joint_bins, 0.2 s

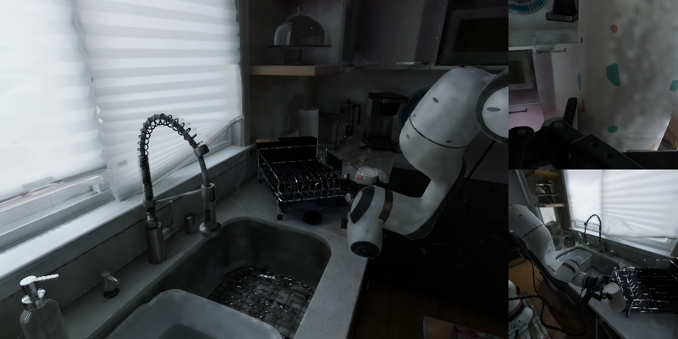R joints 20 11 -51 -145 -127 103 164, 464 387 181, 97 15 18, -15 99 0, 88. Camera -532 315 566, 84 41 -36, 44 -90 -1

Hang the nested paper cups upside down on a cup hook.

127 86 134 116 134 136 93 255
